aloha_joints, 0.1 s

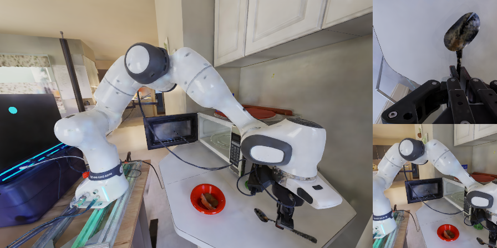R joints -10 43 -16 -95 16 136 11, 629 -278 63, 3 1 -100, 67 74 3, 10. Camera 298 -511 493, 13 95 -28, 99 -15 -4
[-0.179, 0.749, -0.275, -1.656, 0.285, 2.382, 0.186, 0.11]

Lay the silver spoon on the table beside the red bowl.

[-0.153, 0.697, -0.301, -1.706, 0.249, 2.358, 0.195, 0.00]
